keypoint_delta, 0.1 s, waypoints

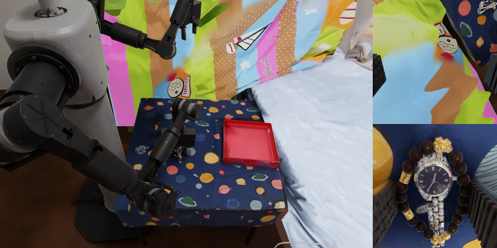R -31 852 684, 0 100 -1, 100 0 0, 50. L 15 507 1169, 0 100 2, -61 2 -79, 80. Camera 866, 0 70 71, 100 0 0

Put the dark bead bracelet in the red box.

R500500500541500500459500500 L500500500
